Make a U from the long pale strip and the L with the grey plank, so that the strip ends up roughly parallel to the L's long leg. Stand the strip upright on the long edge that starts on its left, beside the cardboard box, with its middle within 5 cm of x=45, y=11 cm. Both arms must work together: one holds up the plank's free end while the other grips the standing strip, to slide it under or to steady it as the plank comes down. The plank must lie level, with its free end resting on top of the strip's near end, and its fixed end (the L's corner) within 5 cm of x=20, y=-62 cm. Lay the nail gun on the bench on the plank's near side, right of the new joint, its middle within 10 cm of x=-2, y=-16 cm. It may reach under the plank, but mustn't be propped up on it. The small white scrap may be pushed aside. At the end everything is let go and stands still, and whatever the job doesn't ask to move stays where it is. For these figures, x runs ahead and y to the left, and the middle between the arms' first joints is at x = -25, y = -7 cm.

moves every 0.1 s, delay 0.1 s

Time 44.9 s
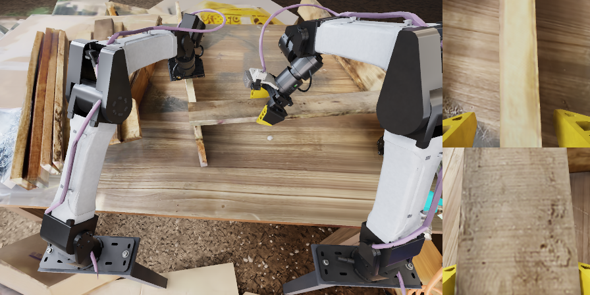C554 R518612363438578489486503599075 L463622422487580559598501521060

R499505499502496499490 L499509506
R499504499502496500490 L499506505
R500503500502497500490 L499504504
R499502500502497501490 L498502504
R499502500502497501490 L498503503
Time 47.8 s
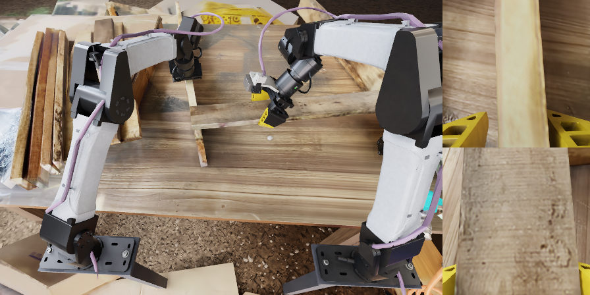C554 R519613363440579488485503599075 L464624424489580559598500518022

R495506500501499500490 L500500500500500501478
R495506500 L499500501500500501479
R495508500501499499490 L499500501500500501479
R495511499
R495513498501499498490
R495514498501499497490
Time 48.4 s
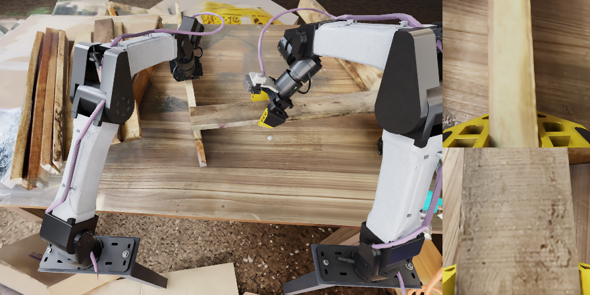C554 R519614363440579488484503599075 L464624424489580559598500519022

R495514498501499497490
R495514498501499496490
R495512497501499497490
R496510497501499497490
R496509497
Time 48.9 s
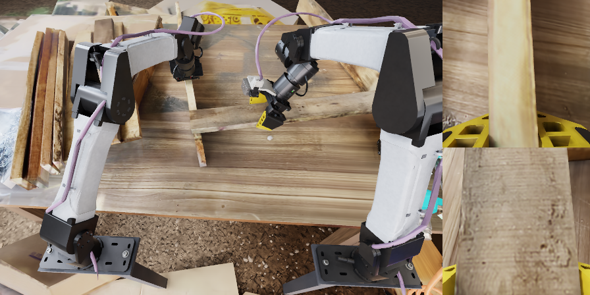C554 R518617363441580488484503599075 L464624424489580559598500519022

R497508497
R497507497
R497507497
R497507497
R497507497
R498506498501500498519 L500499500500500501540
R498505498501500498519 L500498499500500501540
R507493499501500498518 L501490492500500500535
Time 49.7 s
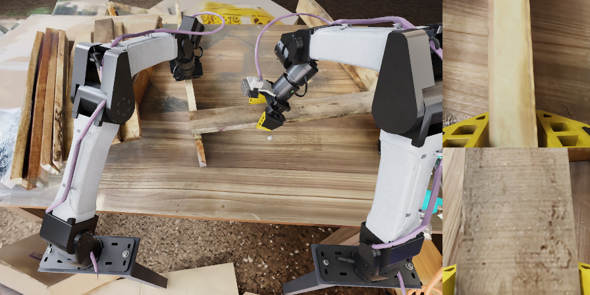C554 R515617363439579488478498598093 L464623425488579560598500518059

R527480505497506495500 L502486482498500500505
R547469509495513492500 L503476473
R558462509494517490500 L503463467
R562472500491523488500 L500449465
R561479491490527487500 L494445466501498497500
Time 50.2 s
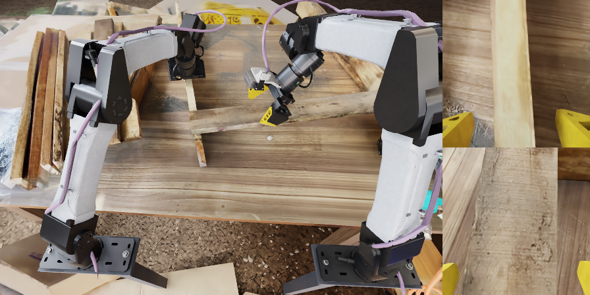C554 R522608365437577489478496597093 L465617419488580559599503516064

R553484489490526487500 L491456471500498497500
R554490488489529485500 L488464470498497498500
R557495490488531484500 L487469468497497499500
R556499490488531484500 L487475468496498499500
R560496490489533484500 L490482474497498498500
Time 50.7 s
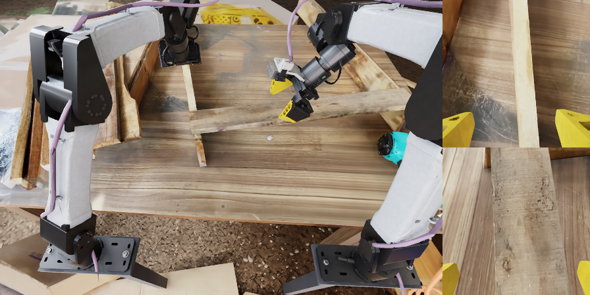C554 R534603362439579497496501600093 L462601412488579561599502517064

R563495489489536483500 L494488481497498498500
R554497490489531485500 L496497486497498498500
R557497489489533485500 L497501487497498498500
R559499486488535485500 L497500489497498498500
R551501485488531486500 L497500489498498498500
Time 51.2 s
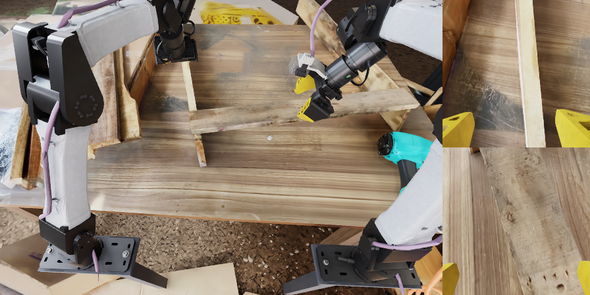C554 R547601359444583506518506598093 L461599409488579560599502517064

R556499484489533486500 L498498491498498498500
R558499482488535486500 L500496493
R563501477487539485500 L501495497
R568501475487541485500 L502496499
R566502473486542485500 L502498500
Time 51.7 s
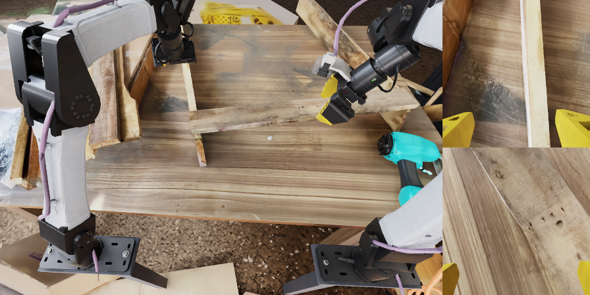C554 R562599355452586515544509589093 L460598407487580558598502519064

R565502471486542486500 L502499500
R564504470486542487500
R564504467486542487500
R562505466486542488500
R561506465486542488500
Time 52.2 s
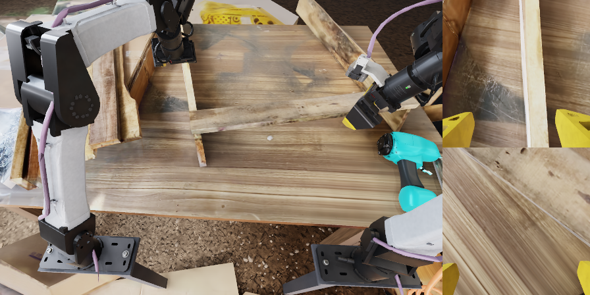C554 R579599348464590523572511569093 L460598407488580558598501519064

R559508463486543488500
R558508462486543488500
R557509461486543489500
R557509462487543489500
R555512460487543489500
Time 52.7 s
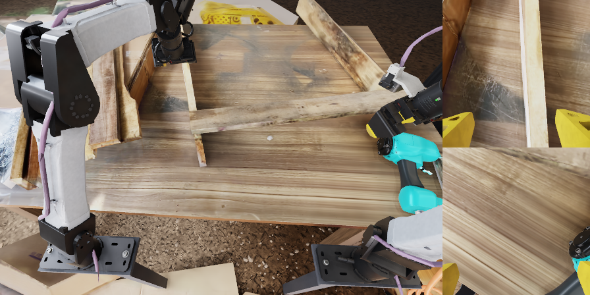C554 R594602338476594525591513539093 L460598407488580558598501519064

R554513459488543489500
R551513460489541489500
R547511463489538489500
R541509467490535489500
R533505473491529490500
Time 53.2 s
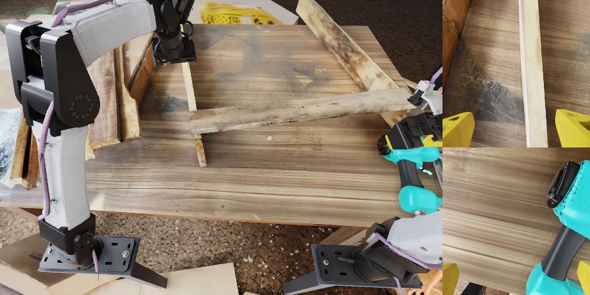C554 R606607330487596523599511510093 L460598407488580558598501519064

R530504473491527491500
R530502474492526491500
R529503473492526492500
R527503473492525492500
R525502474492524492500
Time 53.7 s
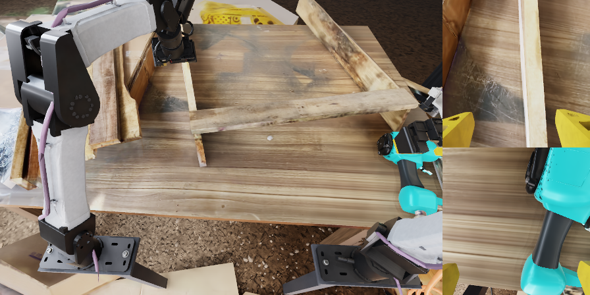C554 R611609327491597523600510498093 L460598407488580558598501519064

R525502474491524492500
R525502474491524492500
R524502474492523492500
R522502475492522493500
R519501477492520493500
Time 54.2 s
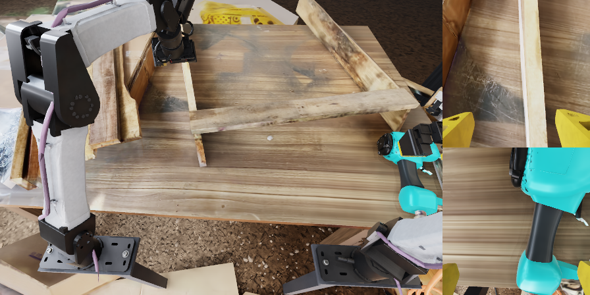C554 R613610325494597522599509491093 L460598407488580558598501519064

R518499479492519493500
R517499479492518493500
R517499479493518493500
R517499479493518493500
R515499481493516494500
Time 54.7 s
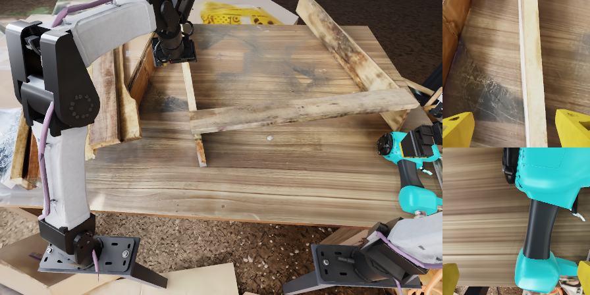C554 R615610323496598521599507487093 L460598407488580558598501519064

R512500486494513495500
R508501490494510496500
R506501493496508498500
R503501495497505499500
R501500497
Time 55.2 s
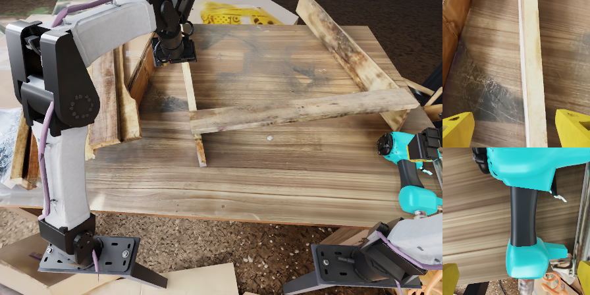C554 R618610320503599516597501476093 L460598407488580558598501519064

hold
hold
hold
hold
R502514503501496500470
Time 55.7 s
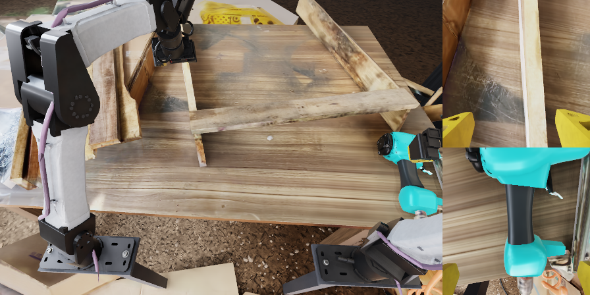C554 R618610320504599516597500474093 L460598407488580558598501519064

R504529505501492500470
R505533505500491500484
R507536509501491500500
R509533512503491499500
R508529511503493499500
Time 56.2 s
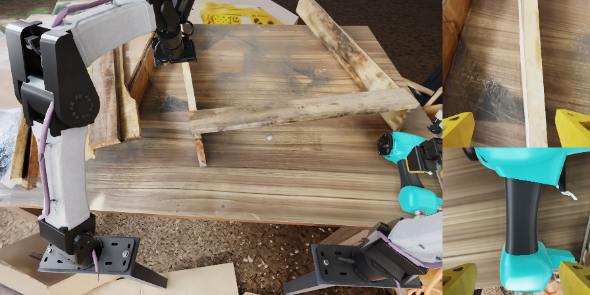C554 R618621319501599513598501481064 L460598407488580558598501519064

R506525512503494499500
R505521512504496499500
R504520511503496500500
R502515509503497500500
R501513509502497501500
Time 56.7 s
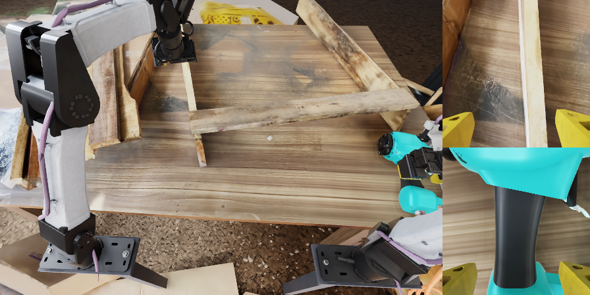C554 R620629320502599514599500483064 L460598407488580558598501519064

R500512508502497501500
R499513507502497501500
R498515506502498502500
R498514506501498502500
R498513507501498502500
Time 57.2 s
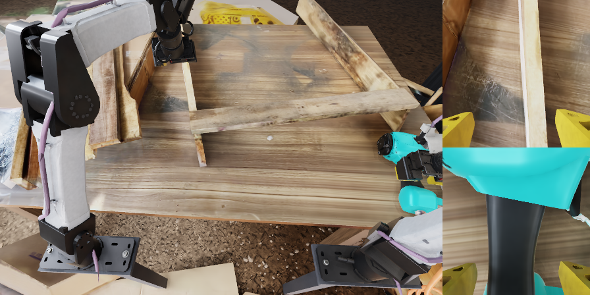C554 R621632321503599515599500483064 L460598407488580558598501519064

R498510506502498501500
R497508505502498501500
R497506505501498502500
R497504506501498502500
R497504506501498502500
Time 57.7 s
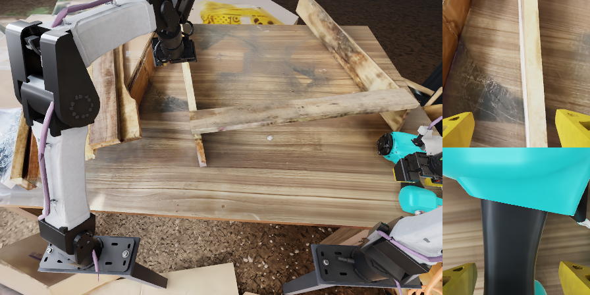C554 R621634321503599515599499483064 L460598407488580558598501519064

R497504506501497502500
R497503505501498501500
R498501504
R499500503
hold
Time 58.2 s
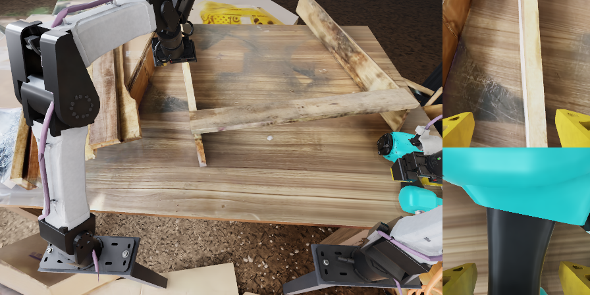C554 R620635322502599516599501484064 L460598407488580559598501519064

hold
hold
hold
R500500499500500500460
R500500499500500500460
R500500499500500500460
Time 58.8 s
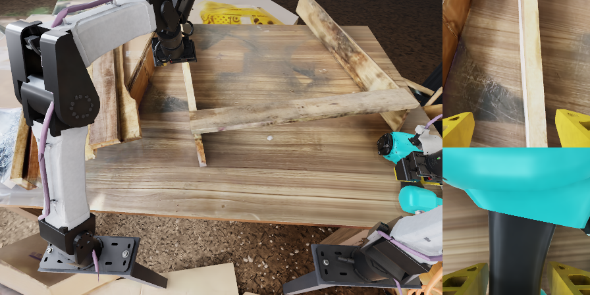C554 R620634323502599516599501485043 L460598407488580559598501519064

R501500499500500500460
R501500499500500500460
R501500499500500500460
R501490499
R501480499
R498458500500497500490
R495437501501494499490
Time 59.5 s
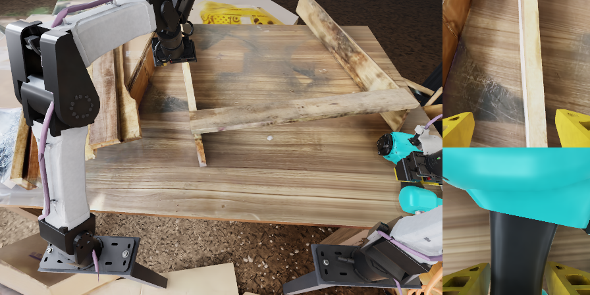C554 R618634321498599513599504485043 L460598407488580559598501519064

R497418504503491497490
R503427511508492493490
R506419515511491490490
R496420517513487489490
R484416516512482491490
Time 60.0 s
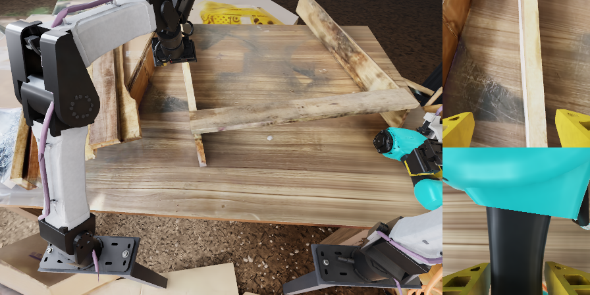C554 R614617319491599506599510493041 L460598407488580559598501519064

R486431515513484490490
R478443513513482491490
R472455512513481493490
R478462512513484493490
R474464515515481493490
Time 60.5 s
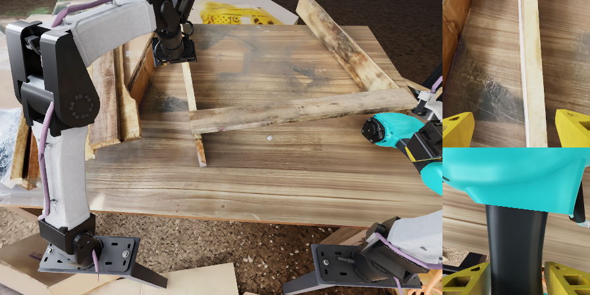C554 R603605321489599505598510518041 L460598407488580559598501519064

R471466517517480493490
R478469517517485493490
R471471517517482494490
R467474515516481495490
R476476514515485496490
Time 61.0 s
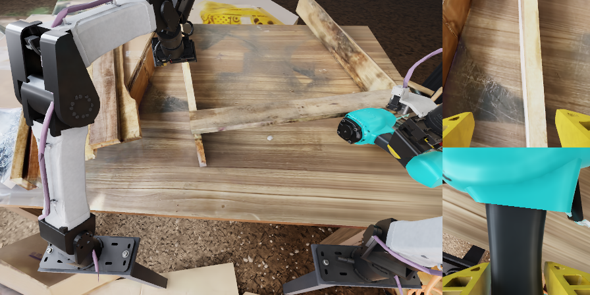C554 R592602323490599506591507540041 L460598407488580559598501519064

R471475513516482497490
R468475512516481498490
R476476513517486497490
R469476511517482498490
R465476509516481499490
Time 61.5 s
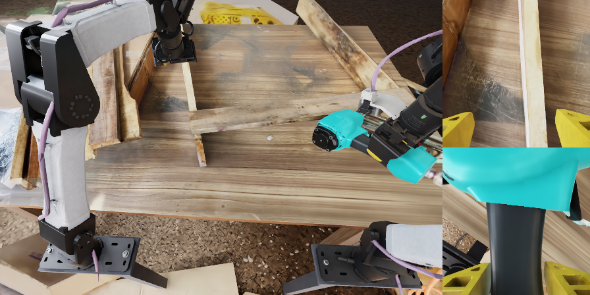C554 R580601322488599505579506560041 L460598407488580559598501519064

R473477512517485500490
R467477512517482502490
R463479513518480503490
R470478515518484503490
R463479512518481505490
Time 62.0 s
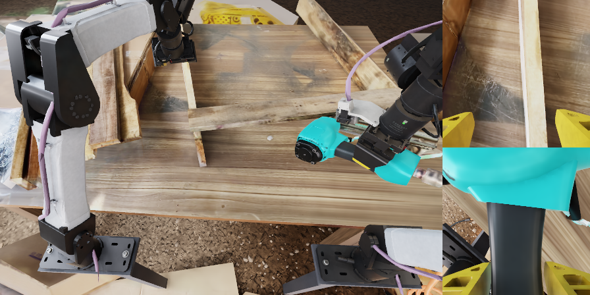C554 R568601318490599500563507578041 L460598407488580559598501519064

R460479510518480506490
R468479512518484505490
R463480508517482507490
R461480506516482507490
R468481507516486506490
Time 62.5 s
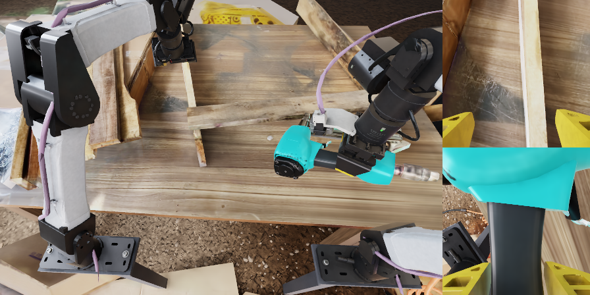C554 R557601315489599498541506591041 L460598407488580559598501519064

R463481502514485508490
R461482500513484509490
R466481503513488509490
R460482501512485510490
R457484500511484510490
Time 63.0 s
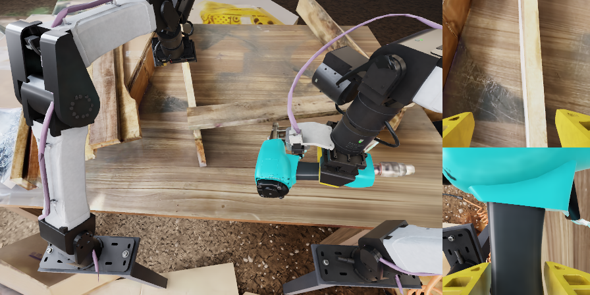C554 R546601309489599496518506598041 L460598407488580559598501519064

R462484504511488510490
R460493504510487511490
R459501505509487511490
R461503506509488511490
R464512507508490511490
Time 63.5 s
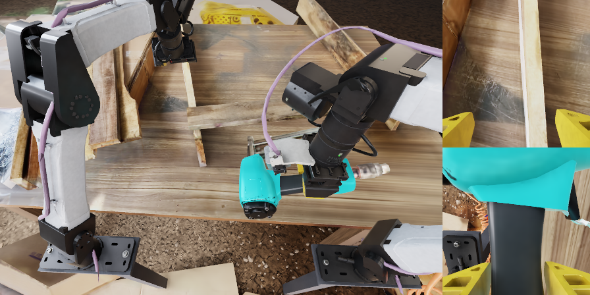C554 R536607303492599492497508600041 L460598407488580559598501519064

R470517511508494511490
R473518514509496512490
R473521515508496512490
R472522517509496512490
R471519518509496513490
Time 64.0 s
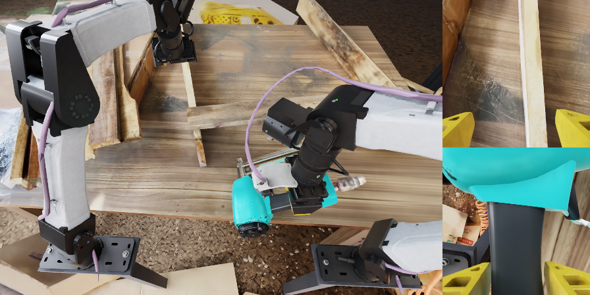C554 R535622301495599489491511599041 L460598407488580559598501519064

R470517524509496513490
R472517525507497511490
R479513522506498508490
R485511523506499506490
R491509524506500504490
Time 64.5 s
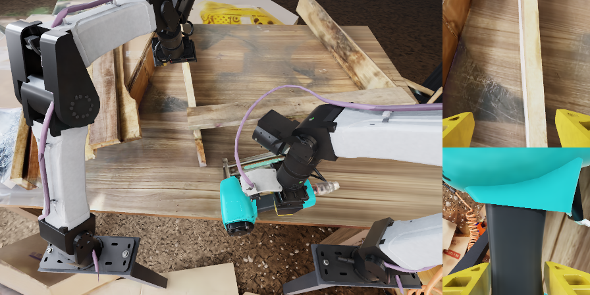C554 R527630306485599492485506599041 L460598407488580559598501519064

R495507523506501502490
R496507523505502501490
R497505521505502500490
R497504520505502500490
R498502520506502500490
